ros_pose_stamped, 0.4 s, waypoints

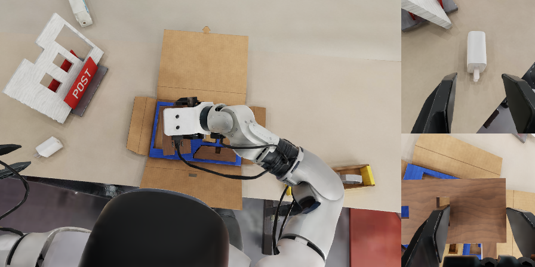R 288 72 83, 16 67 -72, 89 22 40, 55. L 141 400 63, 57 -50 -65, -66 -75 0, 42. Camera 83 -21 684, 29 6 -96, 19 -98 0
right_pose: {position: {x: 0.2877, y: 0.0724, z: 0.0834}, orientation: {x: -0.518, y: -0.770, z: -0.349, w: 0.133}}
right_gripper: {position: 0.0551}
left_pose: {position: {x: 0.1405, y: 0.3996, z: 0.0626}, orientation: {x: 0.850, y: -0.317, z: 0.393, w: 0.149}}
left_gripper: {position: 0.0425}

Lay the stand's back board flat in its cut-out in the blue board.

right_pose: {position: {x: 0.3014, y: 0.0861, z: 0.0667}, orientation: {x: -0.596, y: -0.751, z: -0.239, w: 0.154}}
right_gripper: {position: 0.0322}
left_pose: {position: {x: 0.1404, y: 0.3995, z: 0.0625}, orientation: {x: 0.850, y: -0.317, z: 0.393, w: 0.150}}
left_gripper: {position: 0.0417}
